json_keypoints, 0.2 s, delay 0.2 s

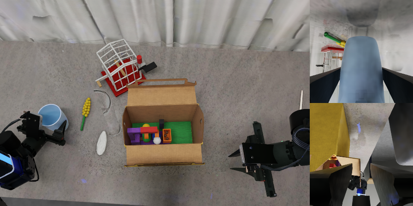R 242 -193 241, -3 70 -71, -100 -5 0, 29. L 405 364 78, 86 -28 -44, 30 95 -2, 74. Camera 138 -3 873, 39 2 -92, 2 -100 -2
{"right": {"points": [245.7, -277.3, 326.3, 266.2, -191.7, 241.3, 217.5, -194.1, 241.1]}, "left": {"points": [302.3, 396.9, 130.1, 419.0, 408.2, 76.8, 390.9, 319.0, 78.3]}}

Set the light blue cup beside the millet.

{"right": {"points": [245.6, -277.3, 326.1, 266.1, -191.7, 241.0, 217.3, -194.1, 240.8]}, "left": {"points": [285.2, 399.4, 116.3, 401.3, 398.5, 66.4, 373.9, 324.5, 66.4]}}
